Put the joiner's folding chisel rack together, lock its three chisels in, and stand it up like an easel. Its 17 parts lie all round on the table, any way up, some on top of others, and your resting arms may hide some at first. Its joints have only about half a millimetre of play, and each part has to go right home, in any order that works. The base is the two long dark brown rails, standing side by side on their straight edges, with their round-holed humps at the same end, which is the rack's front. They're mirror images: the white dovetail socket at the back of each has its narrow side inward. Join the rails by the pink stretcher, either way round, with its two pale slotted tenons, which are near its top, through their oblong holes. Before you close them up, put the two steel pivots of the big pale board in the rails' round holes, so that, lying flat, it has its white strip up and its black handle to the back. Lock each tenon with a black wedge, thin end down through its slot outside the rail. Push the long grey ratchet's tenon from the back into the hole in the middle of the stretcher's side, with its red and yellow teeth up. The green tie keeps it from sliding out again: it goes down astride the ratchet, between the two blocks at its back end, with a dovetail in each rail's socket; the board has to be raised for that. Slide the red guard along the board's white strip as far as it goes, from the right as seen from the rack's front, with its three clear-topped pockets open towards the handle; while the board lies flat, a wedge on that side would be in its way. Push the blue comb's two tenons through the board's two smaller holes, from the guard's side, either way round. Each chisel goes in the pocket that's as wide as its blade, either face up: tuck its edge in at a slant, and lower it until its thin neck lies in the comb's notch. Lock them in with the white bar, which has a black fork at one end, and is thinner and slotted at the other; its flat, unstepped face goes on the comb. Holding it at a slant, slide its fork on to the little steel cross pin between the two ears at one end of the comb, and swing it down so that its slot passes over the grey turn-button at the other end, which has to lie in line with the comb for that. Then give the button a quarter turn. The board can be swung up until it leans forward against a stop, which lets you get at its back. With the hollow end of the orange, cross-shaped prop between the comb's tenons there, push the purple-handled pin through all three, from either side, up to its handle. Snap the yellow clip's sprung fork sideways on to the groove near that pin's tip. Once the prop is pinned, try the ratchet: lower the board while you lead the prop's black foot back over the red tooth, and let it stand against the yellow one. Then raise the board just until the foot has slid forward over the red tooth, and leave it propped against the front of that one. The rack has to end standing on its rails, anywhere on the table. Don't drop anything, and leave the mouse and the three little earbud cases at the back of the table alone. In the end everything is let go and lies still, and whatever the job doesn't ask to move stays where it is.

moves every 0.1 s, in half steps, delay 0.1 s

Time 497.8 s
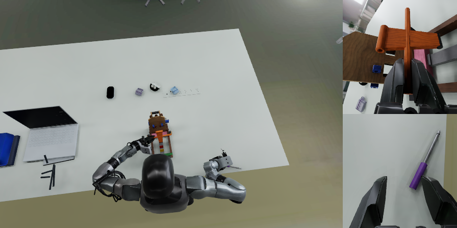C568 R575763272565573522526506404043e568704234 L469749307577533555510578438009e410714248

R521510470489508500500
R518508472489506500500
R513506476490502498500e499498484
R509506483492500497500e498504483
R508506485493498496500
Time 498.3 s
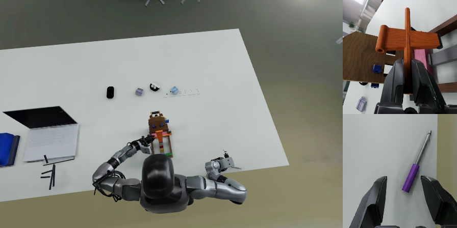C568 R577764270564575517522504402043e568703233 L469749308577533555511578438009e410714248

R509502489495498494500
R509502486494498497500
R509504486494498497500
R508506485492498497500
R506506486493500498500
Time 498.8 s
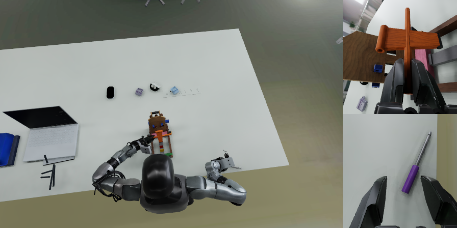C568 R577763270565574518522504403043e568703232 L469749308576533555511578438009e410714248

R506506483492500497500
R506506483492500497500
R506506483492498497500
R508506485492498497500
R508506485493498498500
R509508480492498497500
R511510476493496496500
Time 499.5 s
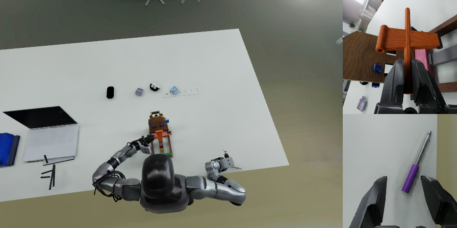C568 R577764270565574518522504403043e567704232 L469749308576533555511578438009e410714248

R511510479493496496500
R509508480493496496500
R506506483493498498500
R506506483493498498500
R508506482492500497500
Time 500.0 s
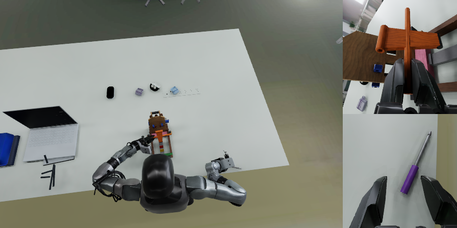C568 R578764270565574519523504403043e567704231 L469749308576533555511578438009e410714248

R506506483492500497500
R506506483492500497500
R508506482493498498500
R508506482493498498500
R506506483493498498500
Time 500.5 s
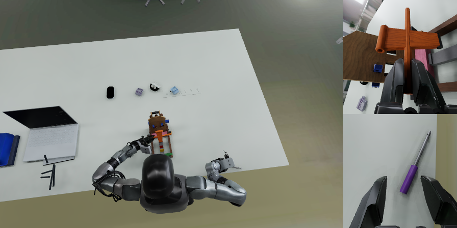C568 R578764269565574519523504403043e567703231 L469749308576533555511578438009e410714248

R505504485493500498500
R505504485493500498500
R505504485493500498500
R506506486492498497500
R508506485492498497500
R506506486494498497500
R506504486494500497500
R506504486494500497500
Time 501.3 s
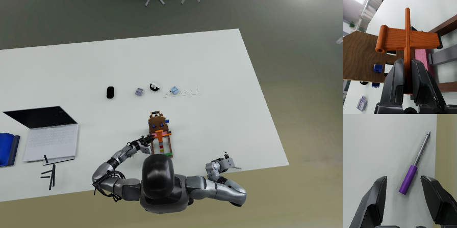C568 R578764269565574518523503403043e567703231 L469749308576533555511578438009e410714248

R505504487494500497500
R505504487
R505504487
R505504487
R505504490
R505504490
R503504489
R505504487
R505504487
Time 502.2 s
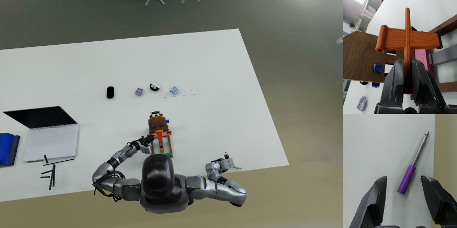C568 R578764269565574518523503403043e567704231 L469749308576533555511578438009e410714248

R505504490
R505504490
R503516492
R503524492
R503528492494498497500
R505524490494496497500
R505516490494496497500
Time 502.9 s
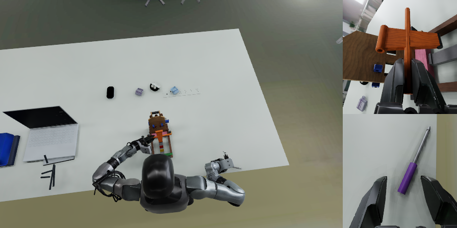C568 R578768269565574517522503403043e567707230 L469749308576533555511578438009e410714248

R505516490494496497500
R505518490496498498500e492516483
R505520490e489520480
R507510496
R509504495496496496500
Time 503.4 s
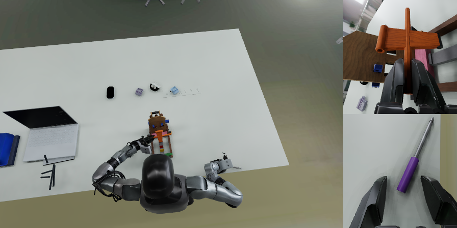C568 R577771269565574517522503403043e565710229 L469749308576533555511578438009e410714248

R506504492494496497500
R505504490494498497500
R505502490
R505504490496498498460
R505504490496498498460
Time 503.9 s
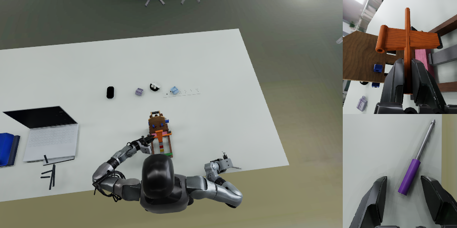C568 R578771269565574517523503403029e565710229 L469749308576533555511578438009e410714248

R503504492496498498470
R505504490496498498489
R505504490496498498488
R505504490494498497488
R505500487
R505496487
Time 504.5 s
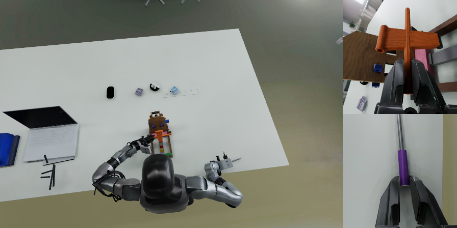C568 R578771269565574517523503403012e565710229 L469749308576533555511578438009e410714248

R505496490
R503498492
R505502490
R505502490
R505502490
R505502490
R505502490
R505502490
R505502490
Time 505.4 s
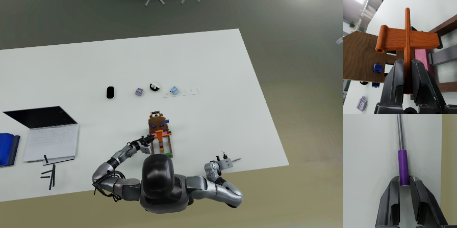C568 R578770269565574517524502403012e565710229 L469749308576533555511578438009e410714248

R504502493
R503502494
R502502496
R502502496
hold
R502502496
R502502496
R502502496
hold
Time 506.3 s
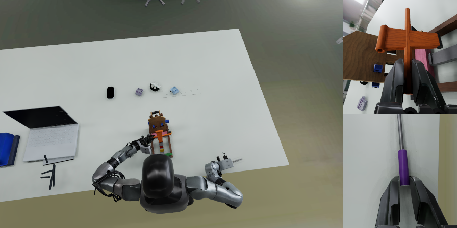C568 R578770268566574517524501403012e566709229 L469749308576533555511578438009e410715249

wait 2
R497476500500498500490 L495510524
R494450503500496497490 L491520549
R481448518505482490490 L490518542
R468462533510472485490 L490514518
R464478537511462479490 L497506500
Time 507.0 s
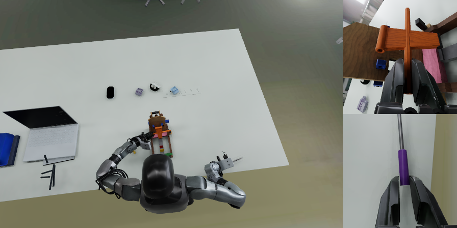C568 R577764269568571521530499405012e567705229 L468751314576533556511578439009e412717252

R461486537508460476490
R462488536506460475490
R465488536506460475490
R465488533506460475490
R464490534506460475490e488524487
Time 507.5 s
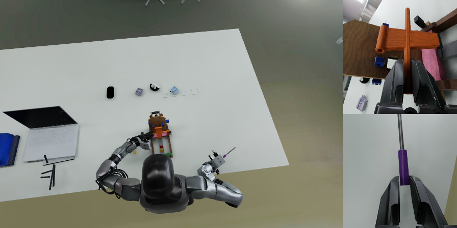C568 R568760277569555547559496419012e565711229 L467752314576533556511578439009e412717252

R462490533506460475490e486524485
R462488536508458473490
R465484539509458472490
R459488536506458475490
R459488536508460476490
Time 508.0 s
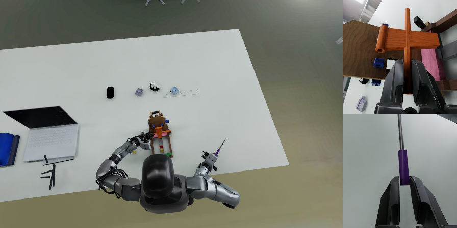C568 R561758284561539569578485440012e563714228 L468752314576533555511578438009e412717252

R458490534508460476490e493512496
R459490533508460476490e493510493
R461486537508460476490
R464484537508460473490
R459486536506460475490
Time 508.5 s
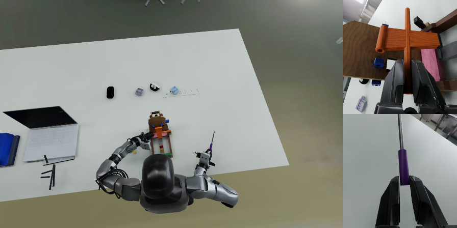C568 R553756292543526586589471464011e563716229 L468752314576533555511578438009e412717252

R457490533508458476490
R458490531508458476490
R459490533508460476490
R459490533508460476490
R458490531506460478490
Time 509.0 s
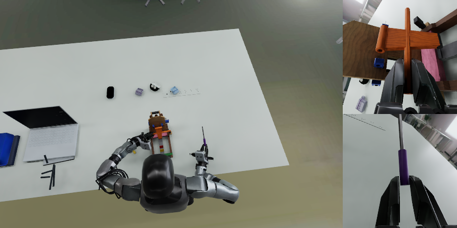C568 R544754299518515597589455490011e564715233 L468752314576533555511578438009e412717252

R459490530505460476490
R458490531508460476490
R459490533508460476490
R461490531508460476490
R461488531506460478490
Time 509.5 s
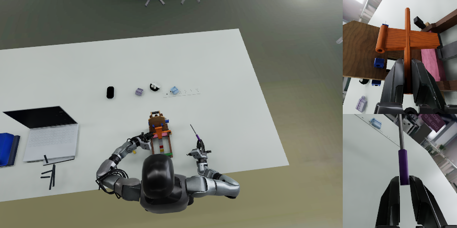C568 R536753305491510599578439514011e565713239 L468752314576533555511578438009e412717252

R458488531506462478490
R458488531508462476490
R461488531508460476490
R464488531508460476490
R461488531508460479490
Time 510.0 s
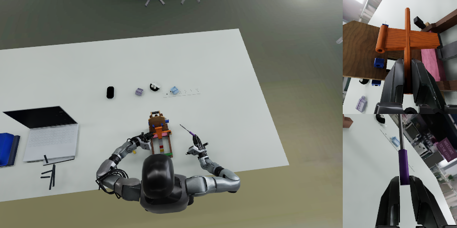C568 R528751312463511592558425532011e565711245 L468752314576533555511578438009e412717252

R461488531508462479490
R461486531508462476490
R462486533508460476490
R462486533508460476490
R465486533509462478490
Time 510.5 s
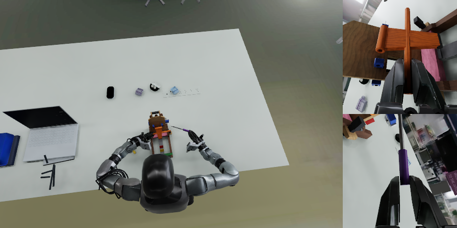C568 R520750318440516578531415542011e564710253 L468752314576533555511578438009e412717252

R464486531508462479490
R464486531508462479490
R466484534508464479490
R471486533506468480490
R477486528506474486490
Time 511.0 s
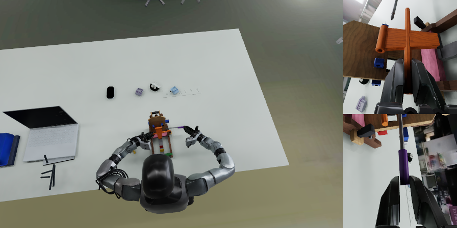C568 R512749324423526559502410543011e560711262 L468752314576533555511578438009e412717252

R486490526504486493490
R491490525503492497490
R492488527
R492486527
R489484527506498503490
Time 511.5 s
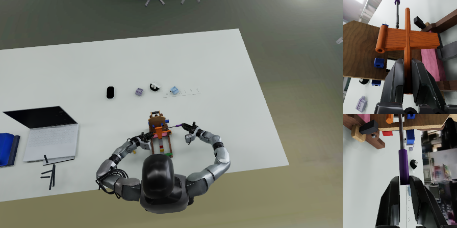C568 R510751327420531552494410544011e556712268 L468752314576533555511578438009e412717252

R491482528506496503490
R491482528506496503490
R495482521
R494480514506500503490
R495476513507502504490
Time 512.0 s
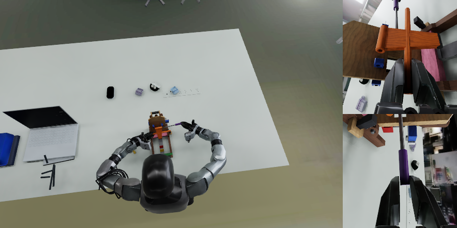C568 R510752330420532550492410544011e553713271 L468752314576533555511578438009e412717252

R494474514505502506490
R494476514505502506490
R495476513505502506490
R495476513505502506490
R494476514505502506490
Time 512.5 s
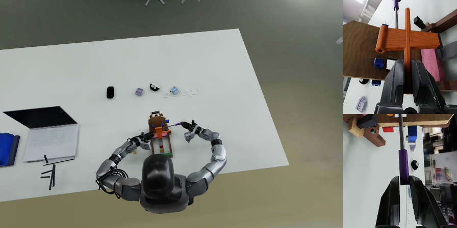C568 R510751330420532550491410543011e553713271 L468752314576533555511578438009e412717252

R494476514505502506490
R495476513505502506490
R494476514505502506490
R495476513504502507490
R495476513504502507490
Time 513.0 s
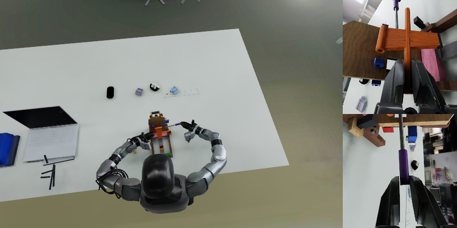C568 R510752330420532550491410543011e553713271 L468752314576533555510578438009e412717252

R502476514504502507490 L498500504501502499492
R509476516504502507490 L498498507504502499492
R509468519504506510490 L495498510504504499492
R504462519502510511490 L495498510507504499492
R495462515504508513490 L496500507
R494464517507506510490 L496500504
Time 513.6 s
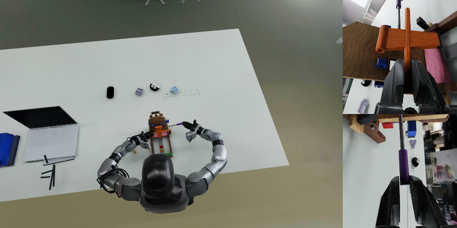C568 R512751330421532552494411545011e554713270 L468752315578531554510580441009e413718254

R494468517507504507490 L497500506
R495472515507502507490 L497500508
R497472517505504509490 L497502508
R495474515505502509490 L495502510
R492470515507502507490 L495504510
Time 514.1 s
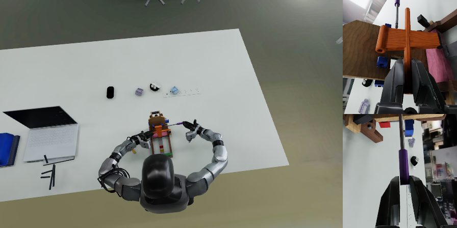C568 R512751330421532553495411545011e554712270 L467752316578530555510580441009e414719255

R495472515507502507490 L495504510
R494470517507502507490 L495504510
R494472517507502507490 L494506511
R492472515507502507490 L493506513
R492470515507502507490 L493508513
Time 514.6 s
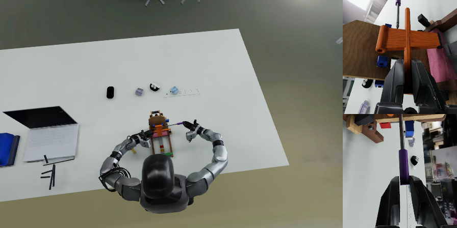C568 R512751330422532553495411545011e554712270 L468752318579529554510580441009e415720256

R492470515507502507490 L493508510
R494470514507502507490 L493506507
R495472515507502507490 L493506504
R495472515507502507490 L496502501
R495474515507502507490 L496502501
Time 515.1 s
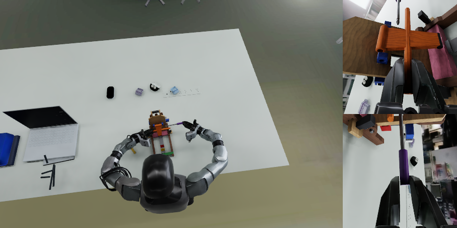C568 R512750330421532553494411545011e554712270 L467753319579530554510580441009e416720256

R494472514507502507490
R494472514507502507490
R494472514507502507490
R495474515505502506490
R495474515505502506490
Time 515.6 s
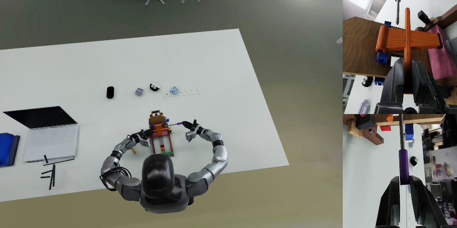C568 R512750330421531553495411545011e554712270 L467753319579530554510580441009e416720257

R495474515507502507490
R495472515507502507490
R495472515507502507490
R494472514507502507490
R492472515507502507490
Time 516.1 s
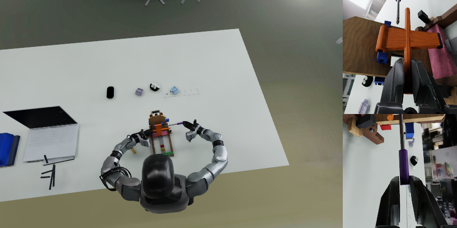C568 R512751330422532553495411545011e554712270 L467753319579530554510580441009e416720257

R492472515507502507490
R495472515507502507490
R494472514507502507490
R494472514505502506490
R495472518507500507490e493498510
R496476525505498506490e480500522
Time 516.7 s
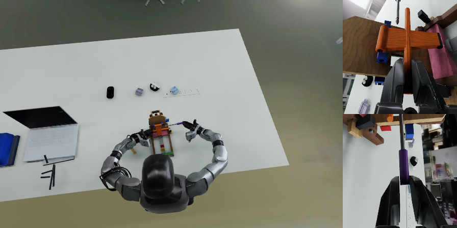C568 R512750330421531553495411545011e554712270 L467753319578530554510580441009e416720257

R499478528505498506490e468500533
R498480524505498506490e471498527
R497484514e483498516
R497480511
R494474511507500504490
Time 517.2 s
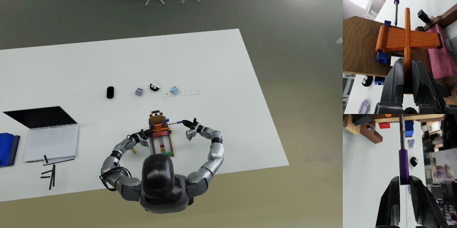C568 R512751332420532551494411546011e550713274 L467753319578530554510580441009e416720257

R491474514507500504490
R491474514507500504490
R494476514505502506490
R494476514505502506490
R494474514505502506490
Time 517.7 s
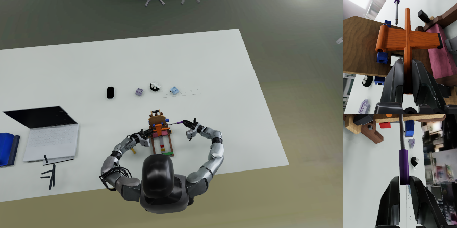C568 R512751332420532551493411545011e550713274 L467753319578530554510580441009e416720257

R494474514505502506490
R494474514507502507490
R495474515507502507490
R495474515507502507490
R493476513505500506490
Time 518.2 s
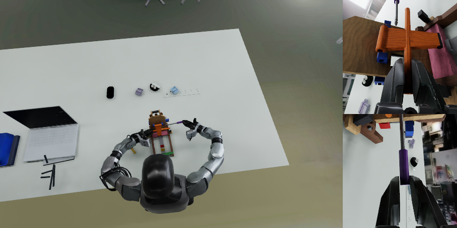C568 R512751332420532551494411545011e550713274 L467753319578530554510580441009e416720257

R491472514505500506490
R491472514507500507490
R491472514507500507490
R492472515508502506490
R491474514507500504490
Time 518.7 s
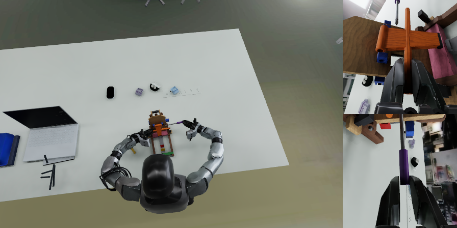C568 R512751332420532551494411546011e550713274 L467753319578530554510580441009e416720257

R492474515507502504490
R493474513505500506490
R492472515507502507490
R492474515507502507490
R492472515507502507490
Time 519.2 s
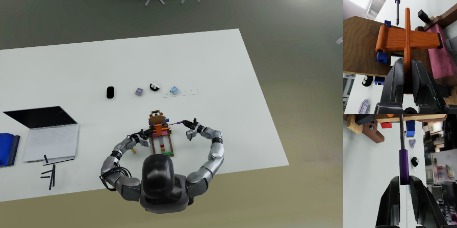C568 R512751332420532551493411545011e550713274 L467753319578530554510580441009e416720257

R494474517507502507490
R492474515507502507490
R494474514507502507490
R494472514505500506490
R494474514505502506490
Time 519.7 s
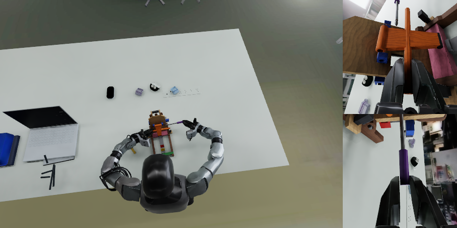C568 R512751332420532551494411545011e550713274 L467753319578530554510580441009e416720257

R494474514505502506490
R494474514507502507490
R492472515507502507490
R494472514507502507490
R494472514507500507490
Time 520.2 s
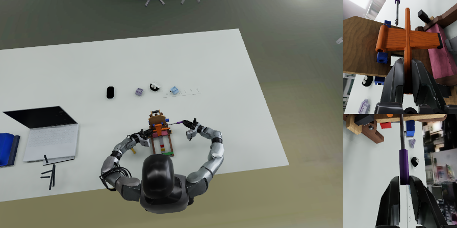C568 R512751332420532551493411545011e550713274 L467753319578530554510580441009e416720257

R494474514507502507490
R494474514505502506490
R494474514507502504490
R492472515507502507490
R495474515507502507490
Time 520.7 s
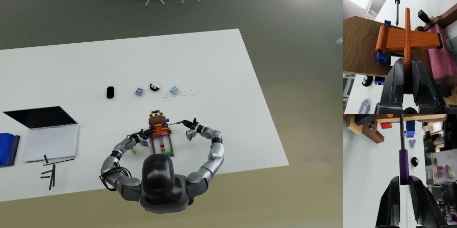C568 R512751332420532551493411545011e550713274 L467753319578530554510580441009e416720257

R495474515507502507490
R494474514507500507490
R491472514507500507490
R491474514505500506490
R491472514505500506490
